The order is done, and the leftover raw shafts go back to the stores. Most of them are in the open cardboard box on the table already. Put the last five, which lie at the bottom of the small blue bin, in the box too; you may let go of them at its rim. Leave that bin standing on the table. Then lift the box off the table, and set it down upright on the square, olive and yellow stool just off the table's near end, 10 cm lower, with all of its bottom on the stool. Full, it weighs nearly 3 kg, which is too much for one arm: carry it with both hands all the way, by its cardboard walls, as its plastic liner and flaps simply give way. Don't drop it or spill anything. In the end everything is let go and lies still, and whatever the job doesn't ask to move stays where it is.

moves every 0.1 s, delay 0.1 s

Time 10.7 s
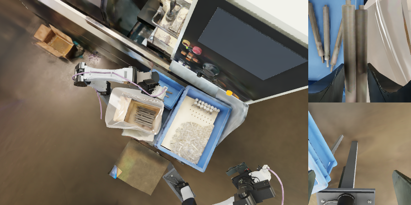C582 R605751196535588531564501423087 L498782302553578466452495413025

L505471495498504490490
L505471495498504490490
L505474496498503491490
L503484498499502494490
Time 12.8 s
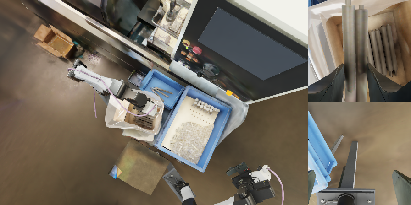C582 R605751196535588531564501423087 L491769279561571466452499412025

L489520479501481503490
L494522488502483504490
L497535495503486507490
L497545500504488509490
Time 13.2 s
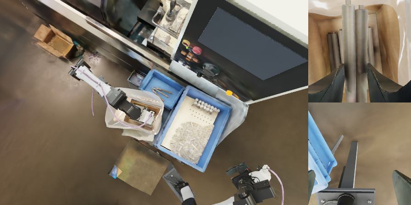C582 R605751196535588531564501423087 L486771267563572471462496407025

L495555500505491511490
L493546502506493509490
L494537505507494508490
L496531507507495506490
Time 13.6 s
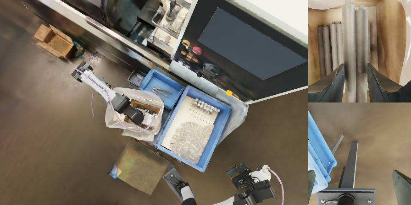C582 R605751196535588531564501423087 L486782265559577475467494406025

L497529508508496506530
L496527509508496505530
L495524510507496504525
L495524510507496504500
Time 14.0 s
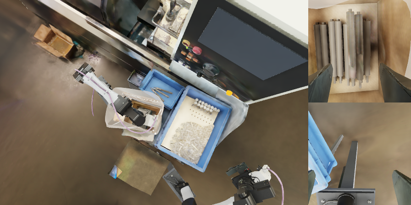C582 R605751196535588531564501423087 L486785264556580477469495405053

L498502514505497498500
L500480519503497492500
L509466531502498489500
L517459541501499487500
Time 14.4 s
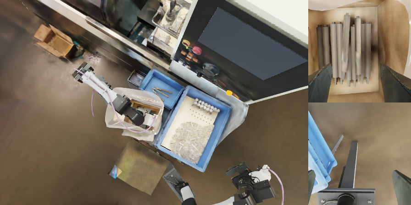C582 R605751196535588531564501423087 L487781265560576476469495405054

L522473546503501490500
L520490544504504495500
L513502530504505499500
L513506527504506501500
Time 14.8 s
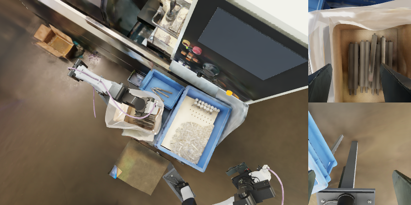C582 R605751196535588531564501423087 L495769279570567477471497404054

L515506529503506501500
L513507525503505501500
L514510525503506502500
L516513528502506503500
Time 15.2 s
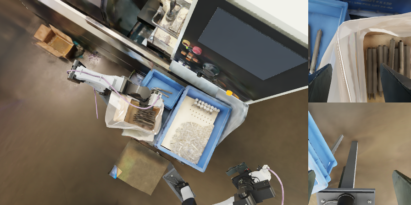C582 R605751196535588531564501423087 L500768288571566475468498405054

L515513526502505503500
L515516525502506503500
L517518527502507503500
L518519529502506503500
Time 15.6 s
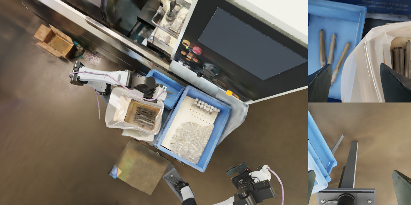C582 R605751196535588531564501423087 L506769298571565473465499406054

L516527527502506504500
L515533525502506504500
L514539526502506506500
L508548521502505507500
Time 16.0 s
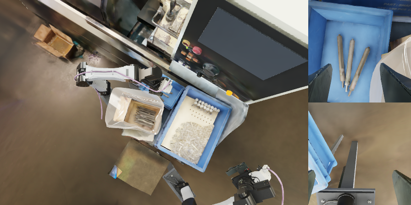C582 R605751196535588531564501423087 L513773307570565471461500408054

L504554516503504508500
L498561511503503509500
L492569508505501512500
L488571506506499513500
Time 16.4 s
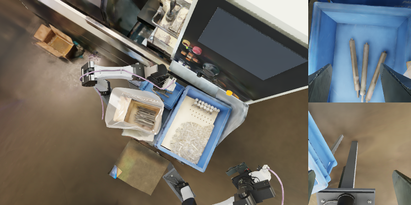C582 R605751196535588531564501423087 L519783312569566470458503409054

L486567505507498513500
L485556505507497512500
L484552503506498512500
L485547502505499512500
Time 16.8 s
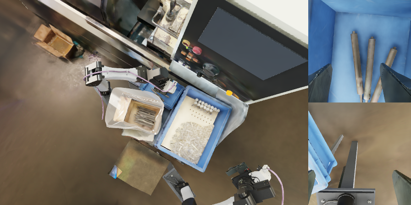C582 R605751196535588531564501423087 L519795314566570474459505409054

L484546502504499513500
L483544502503499513500
L483540501503499511500
L483538501503499511500
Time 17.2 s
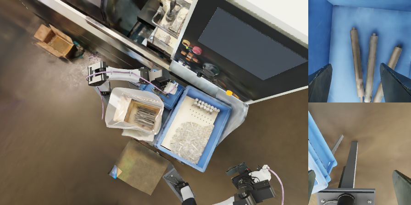C582 R605751196535588531564501423087 L519801314564573475459505409054

L483537500502499511500
L483537500502499511500
L483536500502499511500
L482534500502499510500
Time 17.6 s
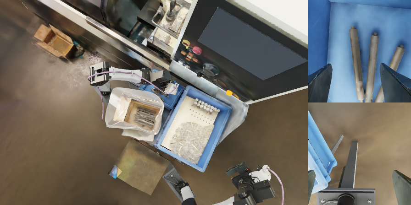C582 R605751196535588531564501423087 L519804314562575476459505409054

L482531500502499510500
L482528500502499509500
L482528500502499509500
L482527500502499509500
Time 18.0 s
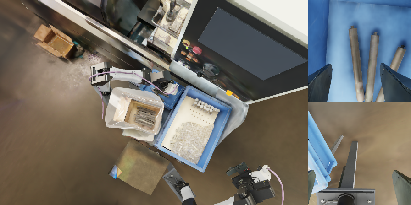C582 R605751196535588531564501423087 L520806314561575476459505409054

L481527500502499509500
L485522500502499508500
L491513501501500505500
L495506501
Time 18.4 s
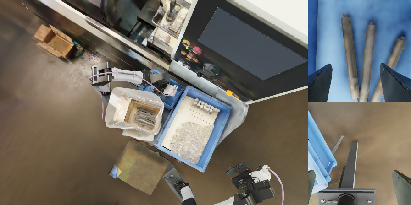C582 R605751196535588531564501423087 L516811314557579477459503409054

L496503500
L497502500
hold
hold
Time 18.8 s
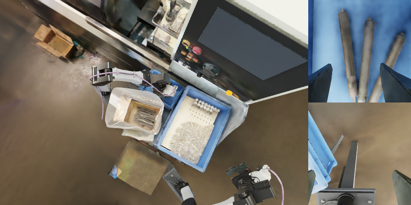C582 R605751196535588531564501423087 L515813314555580477459503409054

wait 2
L499509501500500503500
L499520502500500506500
L499524501499500507500
L501520501499500505500
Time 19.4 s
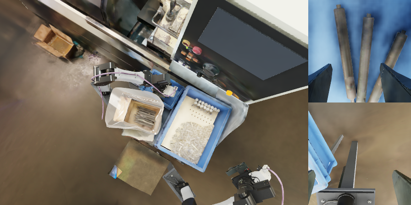C582 R605751196535588531564501423087 L514816314552582477458501409054

L504510501500500502500
L505506501500500501500
L506503501
L506502501
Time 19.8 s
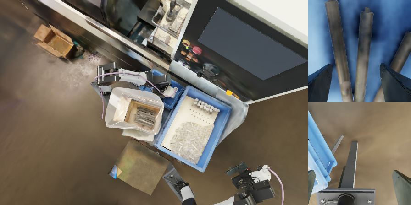C582 R605751196535588531564501423087 L513821314547585477458499409054

L505502502499499500460
L505502501499499500460
L504502501499499500464
L504502501500499500476
